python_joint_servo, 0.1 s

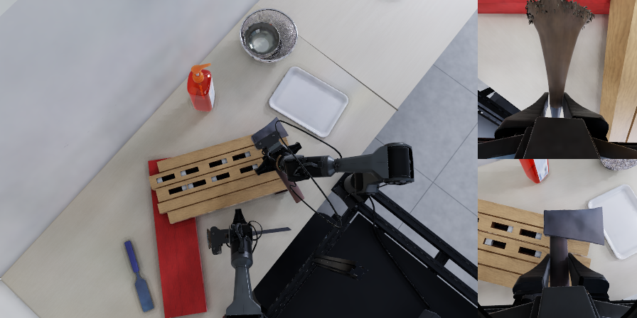R joints 48 84 -53 -27 51 72, 282 -172 142, 40 -13 -91, -31 -95 0, 33. L joints -45 95 -53 0 52 -93, 191 92 78, -1 1 -100, 73 -68 -1, 26. Camera 201 88 1340, 13 -15 -98, -76 -65 0
right.servo_j([0.838, 1.469, -0.916, -0.465, 0.885, 1.249])
right.gripper.move(0.033)
left.servo_j([-0.789, 1.661, -0.931, -0.002, 0.899, -1.622])
left.gripper.move(0.026)

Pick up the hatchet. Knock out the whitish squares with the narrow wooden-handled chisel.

right.servo_j([0.841, 1.460, -0.932, -0.470, 0.896, 1.241])
right.gripper.move(0.000)
left.servo_j([-0.791, 1.655, -0.939, 0.001, 0.909, -1.628])
left.gripper.move(0.000)
